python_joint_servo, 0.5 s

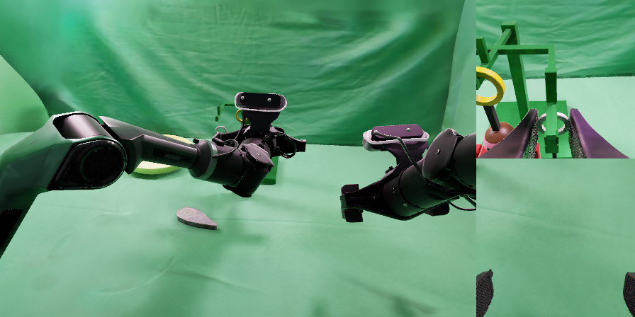R joints 8 70 -32 23 13 -27, 312 -229 128, 67 19 -72, 27 -96 0, 99. L joints -47 132 -98 -76 -48 58, 516 -28 146, 97 1 -22, 1 -100 -3, 24. Camera -273 -99 511, 87 14 -47, 16 -99 0
right.servo_j([0.142, 1.223, -0.566, 0.405, 0.220, -0.478])
right.gripper.move(0.099)
left.servo_j([-0.813, 2.306, -1.704, -1.326, -0.842, 1.009])
left.gripper.move(0.024)

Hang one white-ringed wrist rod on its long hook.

right.gripper.move(0.100)
left.servo_j([-0.871, 2.198, -1.577, -1.382, -0.888, 1.013])
left.gripper.move(0.019)
